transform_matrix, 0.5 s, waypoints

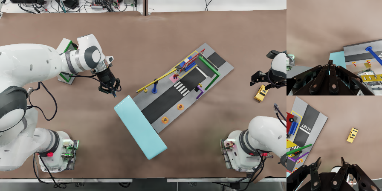R 266 -577 220, -7 10 -99, -28 -96 -8, 72. L 255 191 135, -50 -26 -82, 43 -90 2, 0. Camera -80 21 1045, 34 1 -94, 0 -100 -1
right matrix: 0.958 -0.279 -0.072 0.266 -0.271 -0.957 0.099 -0.577 -0.096 -0.076 -0.993 0.220; gripper: 0.072
left matrix: 0.750 0.430 -0.503 0.255 0.342 -0.903 -0.262 0.191 -0.566 0.025 -0.824 0.135; gripper: 0.000

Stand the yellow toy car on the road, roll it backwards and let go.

right matrix: 0.842 -0.516 -0.159 0.276 -0.500 -0.856 0.130 -0.644 -0.203 -0.030 -0.979 0.156
left matrix: 0.750 0.430 -0.503 0.255 0.342 -0.903 -0.262 0.191 -0.566 0.025 -0.824 0.136
